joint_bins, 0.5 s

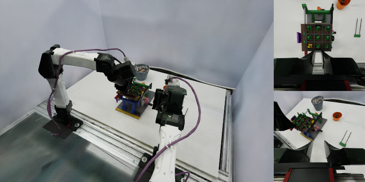R joints 10 28 30 -21 -24 3, 218 -191 199, 77 56 -30, 53 -83 -19, 44. L joints -65 97 88 -59 -40 -57, 236 7 187, 70 1 -71, 1 -100 0, 22. Camera -290 -340 692, 68 37 -63, 47 -88 -1

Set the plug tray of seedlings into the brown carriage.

128 128 128 128 128 128 128 128 126 122 133 128 128 0
